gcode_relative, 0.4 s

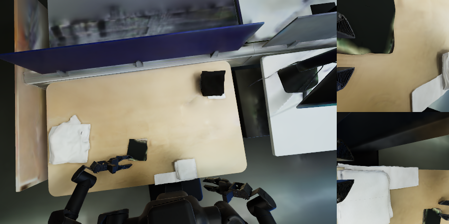R -14 -230 128, -2 74 -67, 100 3 0, 30. L 167 290 21, -11 -74 -66, -99 16 -1, 47. Camera 398 -36 1131, 10 0 -100, -12 -99 -1

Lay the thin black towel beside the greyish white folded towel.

T1 G91 G1 X0.0 Y0.0 Z0.0 A0.0 B0.0 C0.0 S30.5
T2 G91 G1 X0.6 Y-0.5 Z-0.4 A0.0 B0.0 C0.0 S0.0
